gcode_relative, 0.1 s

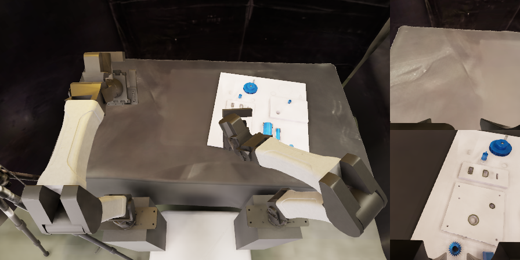R 258 -117 43, 71 3 -70, 4 -100 0, 29. L 333 248 212, 72 0 -69, 0 -100 0, 73. Camera -145 14 821, 51 0 -86, -1 -100 -1

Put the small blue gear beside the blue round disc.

T1 G91 G1 X0.8 Y0.3 Z-2.5 A0.0 B0.0 C0.0 S29.8
